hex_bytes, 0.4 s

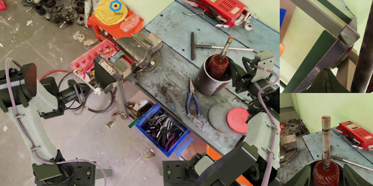R 313 573 323, -31 21 93, 95 -1 31, 39. L -227 836 363, 76 31 57, -16 -76 62, 0. Camera 816, -1 93 36, 100 1 0

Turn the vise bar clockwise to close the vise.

8008008008008008008E75EAB0C7127246AC83DFFF
